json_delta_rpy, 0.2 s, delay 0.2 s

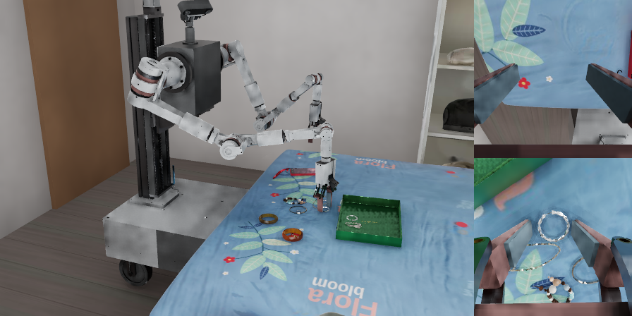R 699 -158 41, 4 0 -100, -37 -93 -1, 51. L 511 412 120, -5 2 -100, -1 -100 -2, 78. Base. Head -26 50. Camera 1028 -1927 888, -34 87 -34, 93 37 0

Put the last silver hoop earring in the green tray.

{"right": {"position": {"x": 0.1, "y": 0.2, "z": 0.1}, "rotation": {"roll": -0.1, "pitch": 0.1, "yaw": 0.0}, "grip": 0.41}}
